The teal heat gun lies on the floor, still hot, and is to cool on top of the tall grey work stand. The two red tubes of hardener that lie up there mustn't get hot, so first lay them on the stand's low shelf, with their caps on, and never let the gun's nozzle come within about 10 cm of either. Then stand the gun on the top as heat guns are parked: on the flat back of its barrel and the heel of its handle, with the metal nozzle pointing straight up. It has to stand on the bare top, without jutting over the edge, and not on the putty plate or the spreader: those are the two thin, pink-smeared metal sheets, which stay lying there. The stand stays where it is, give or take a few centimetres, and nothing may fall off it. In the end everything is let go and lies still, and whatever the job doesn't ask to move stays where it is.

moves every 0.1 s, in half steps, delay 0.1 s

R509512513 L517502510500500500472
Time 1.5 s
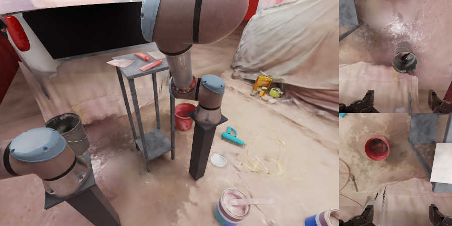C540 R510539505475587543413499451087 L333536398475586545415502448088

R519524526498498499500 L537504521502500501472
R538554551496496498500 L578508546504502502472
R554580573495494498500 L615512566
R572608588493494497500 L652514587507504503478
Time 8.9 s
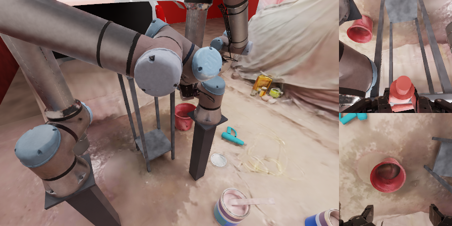C540 R560631527468592523424489436087 L492582403470554579406497466038

L486696511495510502490
L482700525495510502490
L478708538495510502490
L474712547496510500490
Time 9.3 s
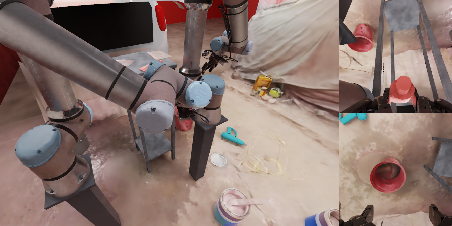C540 R560631527468592523424489436087 L491606403473555579405496471038

L472716556496510500490
L470718561496510500490
L469716563496510500490
L468714565496510500490
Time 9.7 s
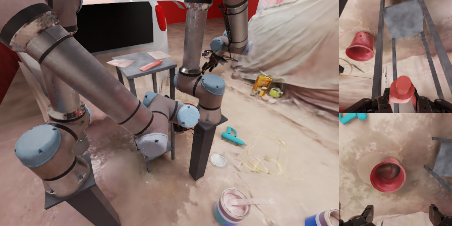C540 R560631527468592523424489436087 L489632410476557579403495475038

L468708565496510500490
L466702564496510500490
L466696564496510500490
L467690562497510501490
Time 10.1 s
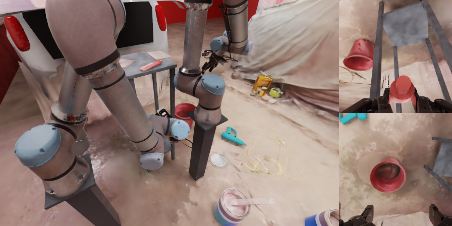C540 R560631527468592523424489436087 L485657417480559578402494479038

L467688562497510501490
L471686564498512499490
L470688565498512499490
L468690565497512497490
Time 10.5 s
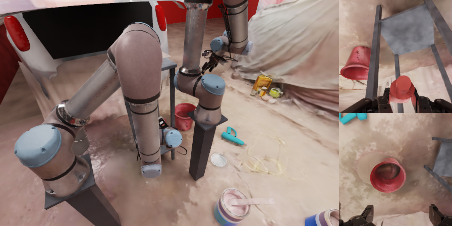C540 R560631527468592523424489436087 L482680425483560578402494483038

L467696568497514497490
L464700569498514495490
L460706572500516496490
L460710574501516494490
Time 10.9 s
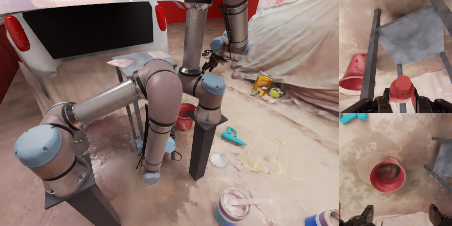C540 R560631527468592523424489436087 L478703433488561579401495489038

L458704573501516494490
L456698572502514492490
L455684570502512492490
L454672567503510493490
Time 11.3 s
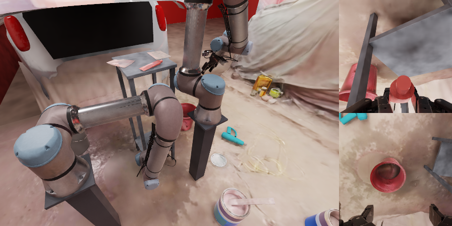C540 R560631527468592523424489436087 L474728442495561579400497495038

L465650567502508495490
L476630568502506496490
L486606555
L493586543
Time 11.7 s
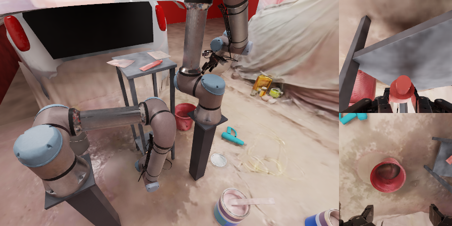C540 R560631527468592523424489436087 L469747450499560580400500499038

L497564530
L500548520
L499536511500500500514
L500526504500500500514
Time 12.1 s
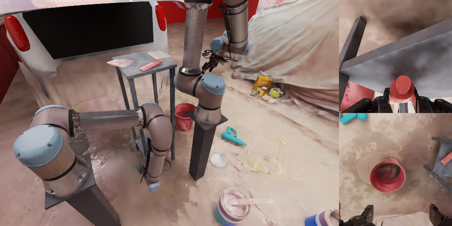C540 R560631527468592523424489436087 L468755454500560580400500499038

L501516503500500500514
L502510501500500500514
L502506501500500500514
hold
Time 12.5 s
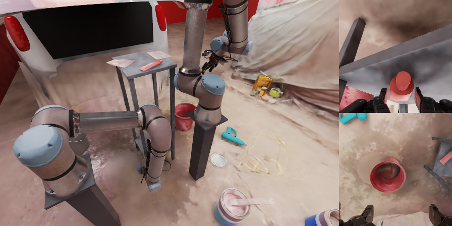C540 R560631527468592523424489436087 L468758455499560580400500499050

hold
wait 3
L498482499
L497464497
L499434488
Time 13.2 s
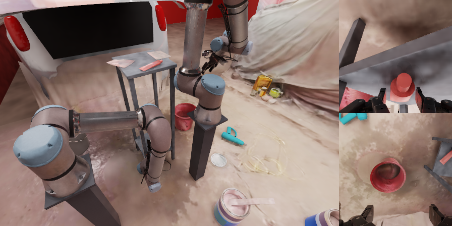C540 R560631527468592523424489436087 L468758455499560580400500499052

L503408479
L510376469500502500500
L517352464499506502500
L523332460497508503500
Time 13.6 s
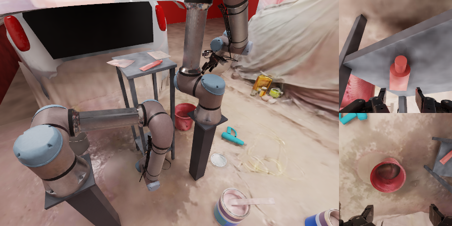C540 R560631527468592523424489436087 L468749453499560580400500499052

L526320457497510503500
L529312456497512503500
L530308454497514503500
L530304454497516503500
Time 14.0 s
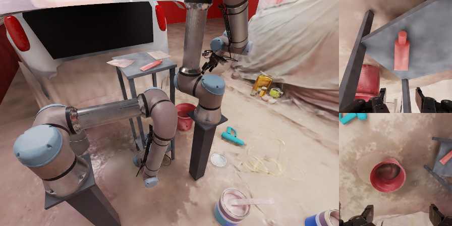C540 R560631527468592523424489436087 L471728448501561579400498503052

L531302452496516505500
L531298452496518505500
L529296452496518505500
L528292449496520505500
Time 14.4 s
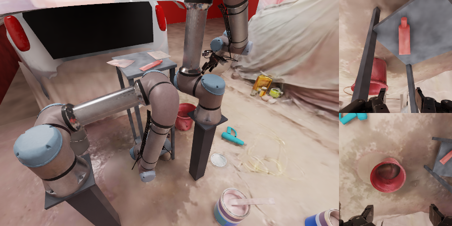C540 R560631527468592523424489436087 L475705443505563578401497510052

L528290449497520503500
L527284446497522503500
L526280444497524501500
L524276443497526501500
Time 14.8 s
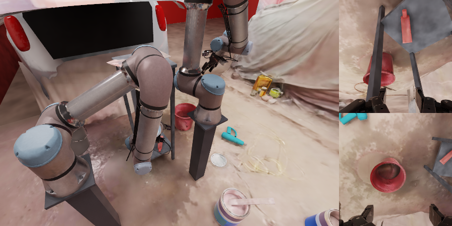C540 R560631527468592523424489436087 L478679437511564576402495518052

L522274442497526501500
L520274441500528500500
L518274442500528500500
L515276443501528498500
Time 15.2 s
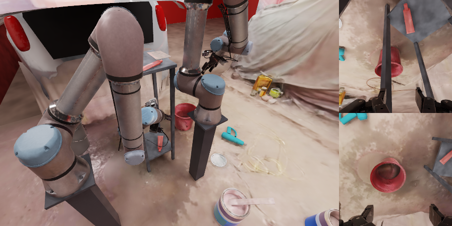C540 R560631527468592523424489436087 L482652430518565574404495528052

L512278444501530498500
L509280447502530496500
L505284450502530496500
L499286453502530495500
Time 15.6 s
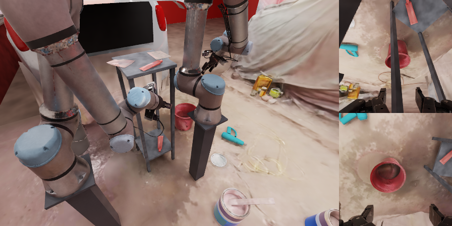C540 R560631527468592523424489436087 L484625424528564572408495539052

L496288456502532495500
L488292464502532495500
L483296470502532495500
L471300487502530495500
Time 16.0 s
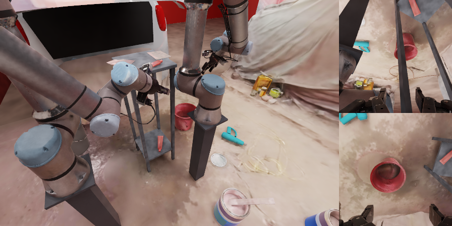C540 R560631527468592523424489436087 L484600419538563568414497551052

L459304499501530494500
L438314520500530496500
L421322539500530496500
L407344559502528496500
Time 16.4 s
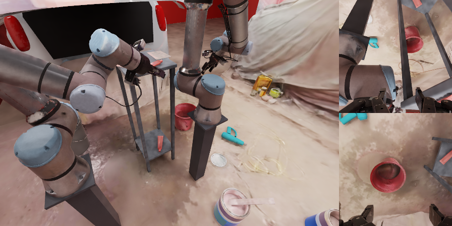C540 R560631527468592523424489436087 L480577419547562563421498561052

L399364572502526496500
L410400577503522497500
L422428579503518497500
L450466572503514497500
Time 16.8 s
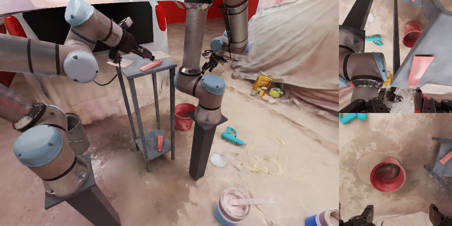C540 R560631527468592523424489436087 L469561427554561557428499569052

L475496565501510498500
L495514550501506498500
L507524538
L511520525
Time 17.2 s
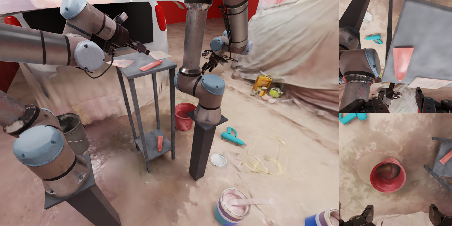C540 R560631527468592523424489436087 L465559435557561555431499573052

L509514515
L506506507
L503502503
hold
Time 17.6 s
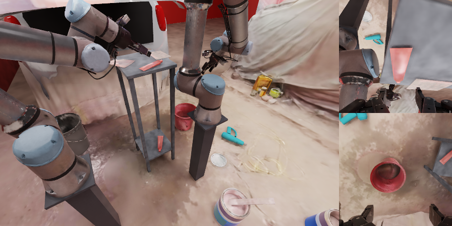C540 R560631527468592523424489436087 L466561437558561555432499573052

hold
hold
L507514508
L515530516
L526558525499500497500
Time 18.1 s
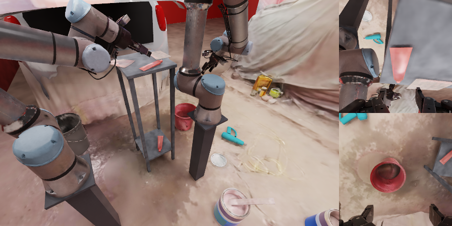C540 R560631527468592523424489436087 L466562437558560555432499573052

L532582532
L529588529
L522586523
L515570516
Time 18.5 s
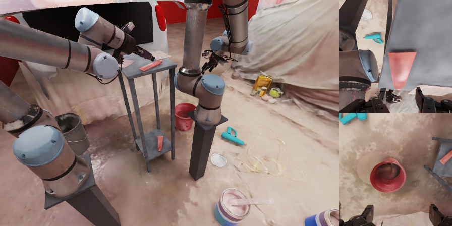C540 R560631527468592523424489436087 L470569441558560555432500573052

L509556509
L505536504498500499460
L502520501498500499460
L500510500497500501460
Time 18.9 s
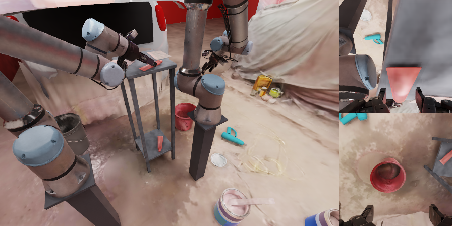C540 R560631527468592523424489436087 L471576442559560555432500573052

L498506499
L498504499499500502460
L498504499499500502466
L498502499500500500466
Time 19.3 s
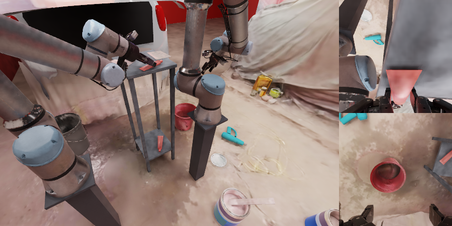C540 R560631527468592523424489436087 L471577442559560554432501573034

L498502499500500500466
hold
hold
L499504497
L499504497
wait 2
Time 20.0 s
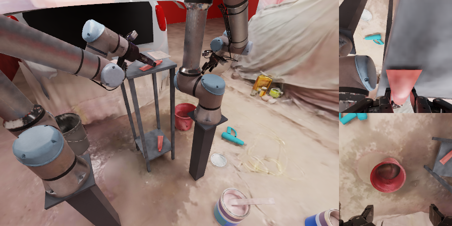C540 R560631527468592523424489436087 L471577442559560554432501573034

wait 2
L498482499
L496460498
L486436492
L478412486
L445408475503502497490
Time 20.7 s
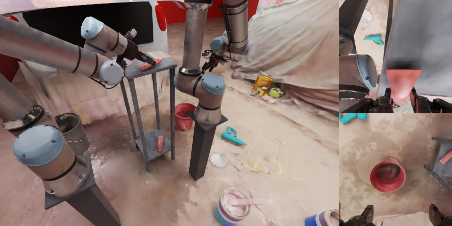C540 R560631527468592523424489436087 L470574442559560554432501573034

L415410464504504495490
L372426453506506492490
L336442440507508490490
L309466432508510488490
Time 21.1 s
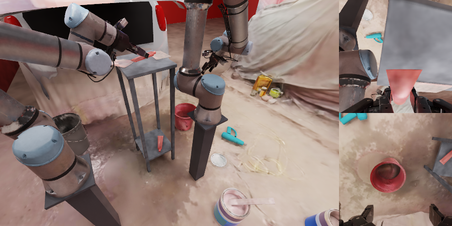C540 R560631527468592523424489436087 L461563438560558554433501574034

L294482426509510489490
L287502422510510487490
L286516420512508488490
L291534422512508488490
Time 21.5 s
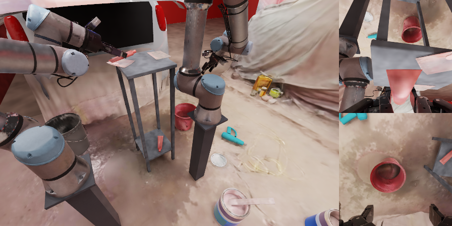C540 R560631527468592523424489436087 L437561430565554553436501577034

L298546423515506487490
L317566434514506489490
L333582441512508488490
L365606458511510490490
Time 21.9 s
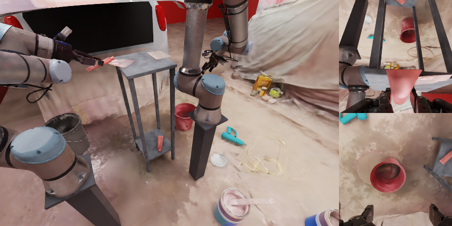C540 R560631527468592523424489436087 L412567422569548554439501579034

L389626473509510491490
L420652492506514492490
L445672506502516495490
L468686518502518496490
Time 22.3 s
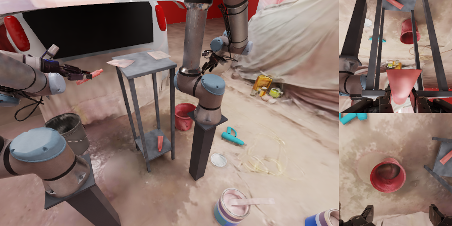C540 R560631527468592523424489436087 L398582418573544552442500582034

L484694526501520498490
L498698532498520499490
L508700535497520501490
L516700538497520503490
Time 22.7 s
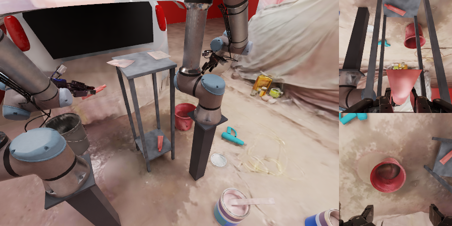C540 R560631527468592523424489436087 L395605421578543546449501586034

L523700541498520504490
L529700542498520504490
L534698542498520504490
L536700541498518504490
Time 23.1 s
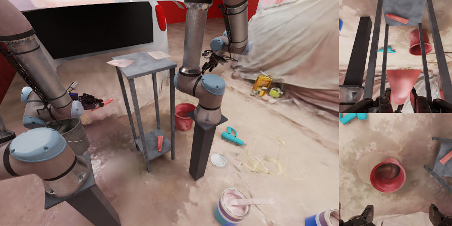C540 R560631527468592523424489436087 L398628426581545539456501590034

L540700542498518504490
L543700541500516504490
L544700542500516504490
L549702542500514504490
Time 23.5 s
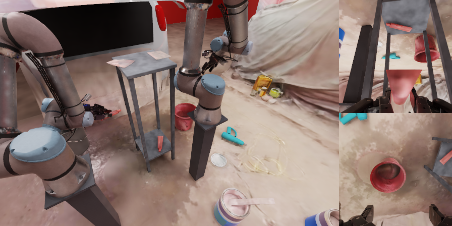C540 R560631527468592523424489436087 L402652431583546532463502593034

L552702541500514504490
L556702541502514505490
L558702542502514505490
L564702542501512507490
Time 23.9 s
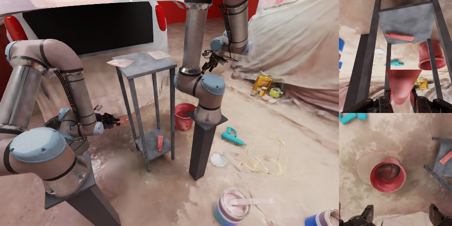C540 R560631527468592523424489436087 L408676436584548527468501595034

L566702543501512507490
L572696544500512509490
L575690543500512509490
L583686545499512513490
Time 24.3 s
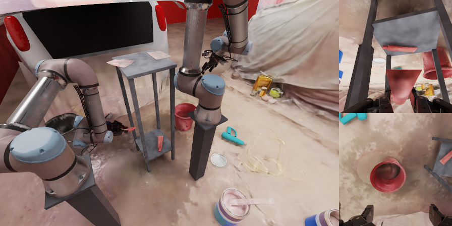C540 R560631527468592523424489436087 L416700441584550523473500596034

L590684548498510514490
L599682552497510516490
L605682554495510515490
L606676557495508515490
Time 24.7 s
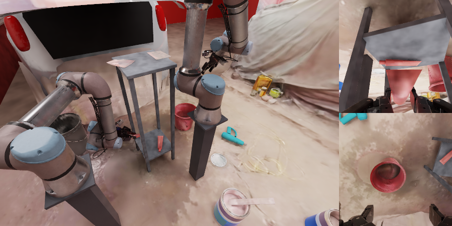C540 R560631527468592523424489436087 L426722447582555519478499598034

L603668558494508513490
L597652549496506509490
L588636538498504505490
L570610525
